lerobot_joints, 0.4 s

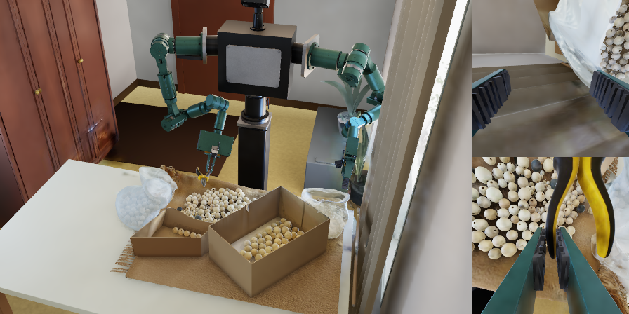R joints -86 99 37 -113 -40 107 30, 290 -133 144, 59 -8 -80, 27 -92 29, 11. L joints 121 72 -71 -119 58 40 15, 351 457 236, 92 -2 -38, -38 -2 -92, 80. Camera 1853 384 1335, -80 -20 -56, -24 97 0
{"right_j1.pos": -86.5, "right_j2.pos": 98.9, "right_j3.pos": 37.4, "right_j4.pos": -113.3, "right_j5.pos": -39.6, "right_j6.pos": 106.7, "right_j7.pos": 30.3, "right_grip.pos": 13, "left_j1.pos": 121.3, "left_j2.pos": 71.7, "left_j3.pos": -71.1, "left_j4.pos": -119.0, "left_j5.pos": 57.7, "left_j6.pos": 40.4, "left_j7.pos": 14.9, "left_grip.pos": 100}

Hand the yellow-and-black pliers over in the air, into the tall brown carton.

{"right_j1.pos": -78.5, "right_j2.pos": 102.2, "right_j3.pos": 28.8, "right_j4.pos": -105.5, "right_j5.pos": -43.7, "right_j6.pos": 107.6, "right_j7.pos": 23.1, "right_grip.pos": 0, "left_j1.pos": 121.3, "left_j2.pos": 71.7, "left_j3.pos": -71.1, "left_j4.pos": -119.0, "left_j5.pos": 57.7, "left_j6.pos": 40.4, "left_j7.pos": 14.9, "left_grip.pos": 100}
